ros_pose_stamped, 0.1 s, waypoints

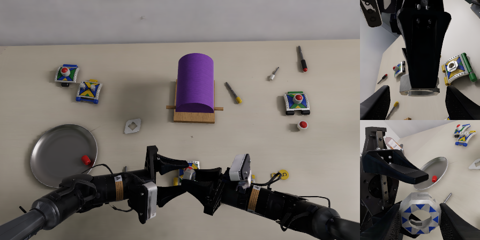R 179 -7 198, 34 92 -20, 66 -39 -65, 40. L 182 16 201, 23 -92 -32, -69 8 -72, 59. Camera 10 -1 872, 43 3 -90, 1 -100 -3
right_pose: {position: {x: 0.1791, y: -0.0070, z: 0.1982}, orientation: {x: -0.752, y: -0.190, z: -0.356, w: 0.520}}
right_gripper: {position: 0.0399}
left_pose: {position: {x: 0.1821, y: 0.0159, z: 0.2011}, orientation: {x: 0.371, y: -0.723, z: 0.568, w: 0.133}}
left_gripper: {position: 0.0588}

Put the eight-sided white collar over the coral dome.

right_pose: {position: {x: 0.1791, y: -0.0070, z: 0.1982}, orientation: {x: -0.755, y: -0.184, z: -0.360, w: 0.516}}
right_gripper: {position: 0.0000}
left_pose: {position: {x: 0.1743, y: 0.0372, z: 0.2093}, orientation: {x: 0.365, y: -0.725, z: 0.569, w: 0.131}}
left_gripper: {position: 0.0598}
